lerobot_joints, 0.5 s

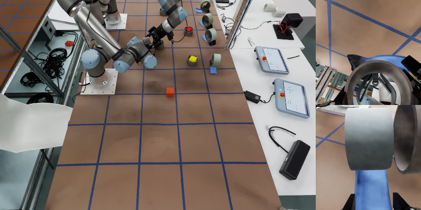R joints 60 -90 134 -92 -56 204, 322 -228 109, -20 77 -61, 94 32 10, 54. L joints -125 -133 -56 -121 64 -50, 353 -173 188, -73 -4 -68, 30 -91 -27, 80. Camera 430 -1154 989, -1 50 -86, 100 0 -1
{"right_j1.pos": 60.1, "right_j2.pos": -89.7, "right_j3.pos": 133.8, "right_j4.pos": -92.0, "right_j5.pos": -55.6, "right_j6.pos": 204.4, "right_grip.pos": 61, "left_j1.pos": -124.6, "left_j2.pos": -132.9, "left_j3.pos": -56.4, "left_j4.pos": -120.7, "left_j5.pos": 64.2, "left_j6.pos": -49.8, "left_grip.pos": 91}

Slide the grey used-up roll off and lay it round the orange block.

{"right_j1.pos": 60.1, "right_j2.pos": -89.7, "right_j3.pos": 133.8, "right_j4.pos": -92.0, "right_j5.pos": -55.6, "right_j6.pos": 204.4, "right_grip.pos": 15, "left_j1.pos": -122.9, "left_j2.pos": -134.2, "left_j3.pos": -49.8, "left_j4.pos": -126.7, "left_j5.pos": 65.3, "left_j6.pos": -48.3, "left_grip.pos": 45}
